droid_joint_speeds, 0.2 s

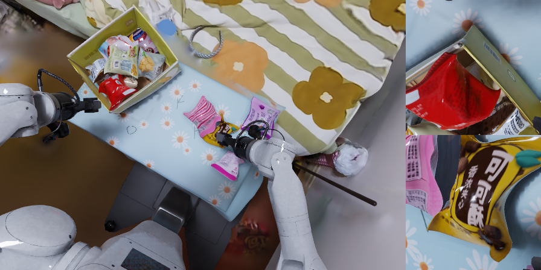R joints -56 -53 37 -92 133 55 -54, 367 -44 101, -5 49 -87, 9 -87 -49, 79. L joints -102 -46 137 -134 27 -19 -19, 254 391 257, 26 0 -97, -48 87 -13, 78. Camera 314 22 1039, 4 2 -100, 49 -87 0

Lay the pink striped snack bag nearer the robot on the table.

[2.06, -0.77, -2.67, 2.07, -0.29, 0.29, 3.07, 0.00, 0.00, 0.00, 0.00, 0.00, 0.00, 0.00, 0.00, 0.00]
